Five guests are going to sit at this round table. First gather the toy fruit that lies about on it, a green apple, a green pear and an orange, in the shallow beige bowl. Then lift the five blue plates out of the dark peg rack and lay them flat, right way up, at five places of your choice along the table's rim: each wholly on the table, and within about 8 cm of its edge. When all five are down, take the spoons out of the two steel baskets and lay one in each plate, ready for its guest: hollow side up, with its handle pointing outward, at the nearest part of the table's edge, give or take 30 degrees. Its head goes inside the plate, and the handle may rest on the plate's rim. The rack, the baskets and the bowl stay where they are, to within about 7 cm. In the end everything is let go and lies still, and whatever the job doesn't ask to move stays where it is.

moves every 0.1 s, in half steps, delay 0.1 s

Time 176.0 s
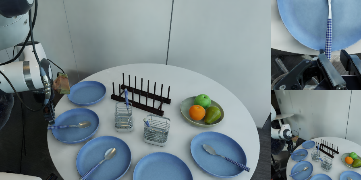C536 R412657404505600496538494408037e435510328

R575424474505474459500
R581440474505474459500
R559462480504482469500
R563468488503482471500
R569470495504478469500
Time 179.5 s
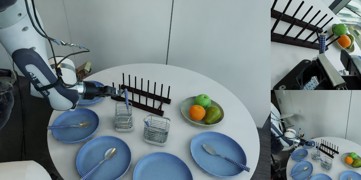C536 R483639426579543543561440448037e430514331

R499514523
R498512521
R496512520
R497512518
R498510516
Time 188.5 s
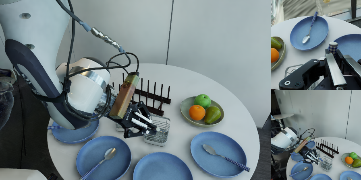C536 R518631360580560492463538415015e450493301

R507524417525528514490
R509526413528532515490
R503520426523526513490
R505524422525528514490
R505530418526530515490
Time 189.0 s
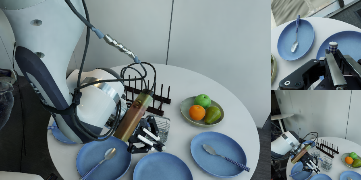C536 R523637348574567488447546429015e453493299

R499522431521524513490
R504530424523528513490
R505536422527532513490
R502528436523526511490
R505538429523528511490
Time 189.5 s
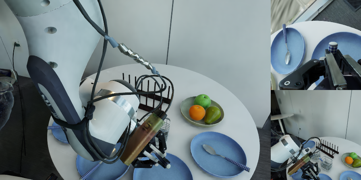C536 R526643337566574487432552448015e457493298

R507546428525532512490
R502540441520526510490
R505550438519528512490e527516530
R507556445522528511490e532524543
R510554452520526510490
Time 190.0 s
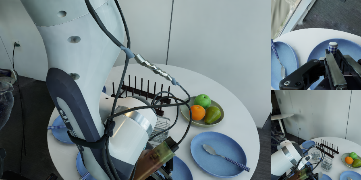C536 R527650327560579488423553466015e460495300

R510556465512518507490
R505554481507512503490
R502552494504506501490
R500546500
R502538501
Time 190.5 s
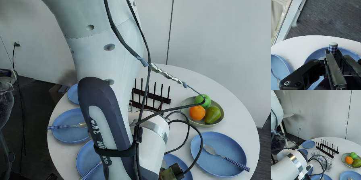C536 R528659322555582489418552477015e466500309

R503530499
R503524497
R503520497502502501490
R503518497
R503516497
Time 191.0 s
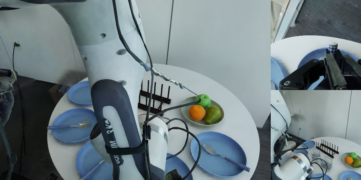C536 R528665321555583488417552478015e468505316

R503510499
R503506499
hold
hold
R500496500
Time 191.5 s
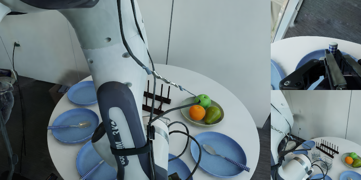C536 R529667321555583488417552478015e469507317

R500494500
R500494500
R500494500
R500494500
R500494500
R500494500
R500494500
R500494500
R500496500
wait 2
R497498497
R497500497
R497500497
hold
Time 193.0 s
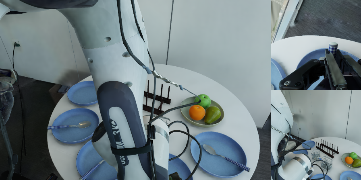C536 R529667321555583489417552479015e469506317

hold
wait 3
R502502501
R502504501
R502504501501502498516
R502504501501502498516
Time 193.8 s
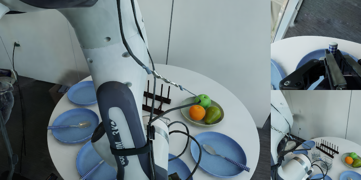C536 R529667321555583489417552479015e469506316

R488484502501500498516
R474464505500500500507
R445436515496506505506
R419412526492514510506
R392402544488522519500
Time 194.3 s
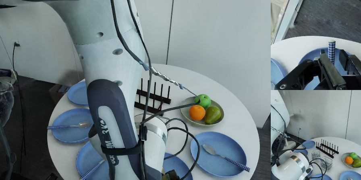C536 R525661322553583485416550482037e465502310

R377398550485528526500e440422343
R373396555480532533500e447438356
R368392562476536538500e452456382
R392416550480528533500e464470417
R396414568480530535500e466484454
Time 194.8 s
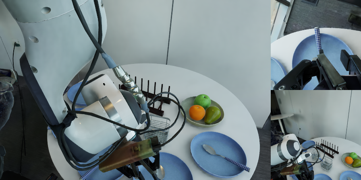C536 R509646332538588470408538495037e457492294

R403412588480530535500
R430412612480532535500
R451416629480534535500
R476434630479530531500
R495456627481526527500
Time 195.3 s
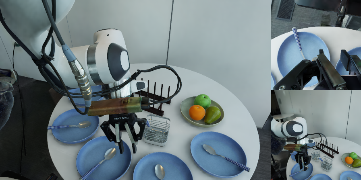C536 R495628347510589456402518513037e453491292

R504476620480524524500
R504498594482516519500
R514506594484516519500
R522510597484518519500
R528506608484522524500
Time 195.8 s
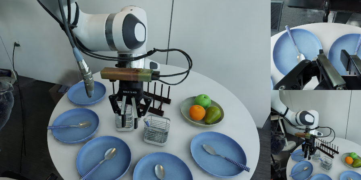C536 R497621360496586449403509524037e453496305

R523510593486516518500
R528520597486516518500
R531528601486518520500
R536532609486520525500
R527536595489514522500
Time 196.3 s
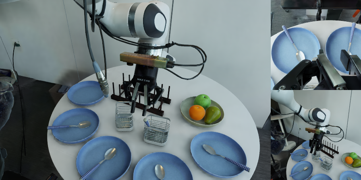C536 R505617373478580445408501538037e460508322

R534548593489514522500
R532556592489516523500
R533560595489516523500
R530560587489514522500
R521572573491510518500
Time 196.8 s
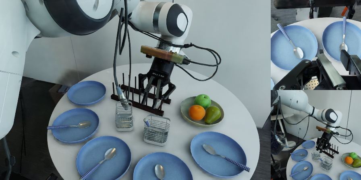C536 R514619383464574443413495549037e470525334

R507576559494508515500
R495576550495506513500
R488568542496506511500
R483560538496506509500
R482556536499506508500
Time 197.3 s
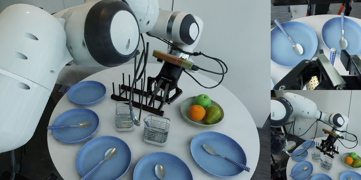C536 R518626386458570442415492552037e478539340

R480554535499506508500
R479554532499506508500
R477554530498506510500
R476550529499506508500
R474546526499506508500
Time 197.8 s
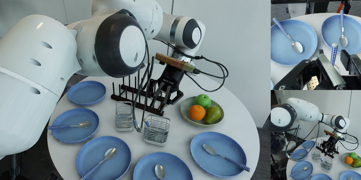C536 R519629388456569442416491554037e481545340

R473542526500504506500
R471538525500504506500
R470536527500502506500
R469536524500502506500
R477534521
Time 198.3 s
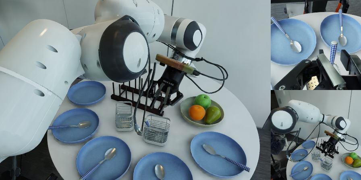C536 R518631389454568443417490555037e482548341

R487526512
R495514507
R501504503
R502496501
R502492501
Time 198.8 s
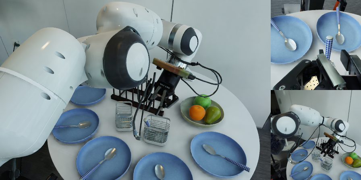C536 R516635391453567442417489555037e483553342

R500494500
R496496499
R496498499
R496498499
R497498497
R497498497
R497498497
R497498497
R497498497
R497498497
R497498497
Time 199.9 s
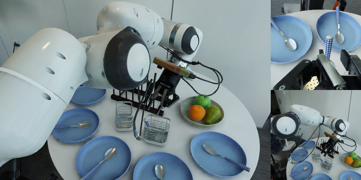C536 R516635391453567443417489555037e483553342

hold
hold
hold
hold
R501504503
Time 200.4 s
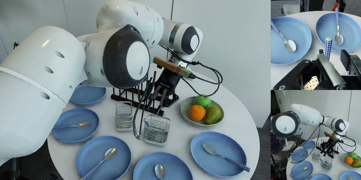C536 R516634391452566443418489555037e483552342

R504504501
R504504501
R506504502
R504502501
R504502500
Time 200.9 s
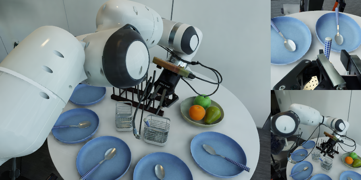C536 R516634391452567443417489555037e482551342

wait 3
R491516486
R481532473
R472538463
R468534457
R472522461
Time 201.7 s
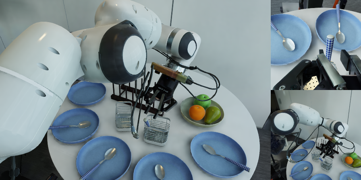C536 R513641389452567443418490557037e481548342

R479512466
R489500474
R497494481
R501492487
R504494491
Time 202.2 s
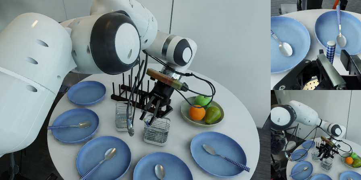C536 R510643385452567443419490557037e478544342

R503494493
R505496493
R504496495500496500463
R503498497500498500463
R503500499500498500467
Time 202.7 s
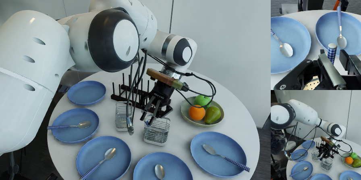C536 R510642384452567443418489556023e477542341

R503500499500498500477
R512480492500500500486
R522458487500500500486
R531434480500502500486
R536416475
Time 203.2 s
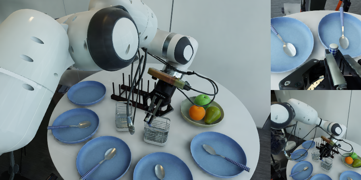C536 R513640383454568442417490555015e478541341

R537408472
R536406469498502506490
R541400467498502506490
R546392466498502506490
R506398490499508502490
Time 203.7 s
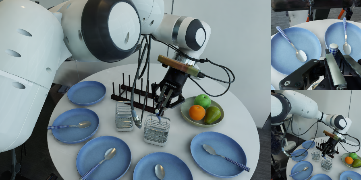C536 R520624378454568442417490555015e478534337

R465404512503512497490
R429434532503516493490
R403462543503520493490
R390486549504524491490
R411500540505522493490
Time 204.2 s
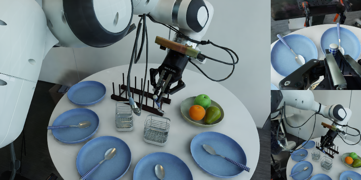C536 R514610381455571446419493559015e474524333

R415506540505524493490
R416508544507528494490
R408508552507530492490
R425502543507526494490
R421502546507526492490
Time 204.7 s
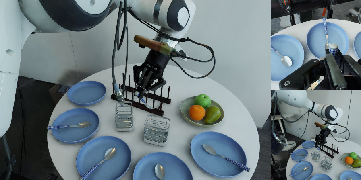C536 R500612388454575453425496566015e467517331

R419502552507528492490
R412506560508530490490
R426502550507524494490
R424504552507524494490
R424504556507528494490
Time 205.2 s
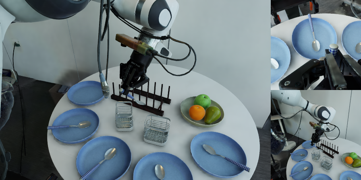C536 R487614395455580460432498573015e460513328

R417508562507530492490
R432504553507526494490
R429504554505526493490
R427504559507528494490
R422508568507530492490
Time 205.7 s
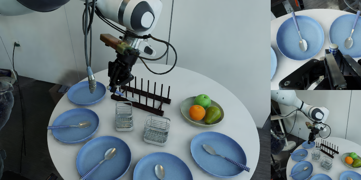C536 R476617403457584467439499579015e456510327

R435504556506526496490
R434506558506526496490
R432506563507526494490
R425510571507530494490
R436504559506524496490
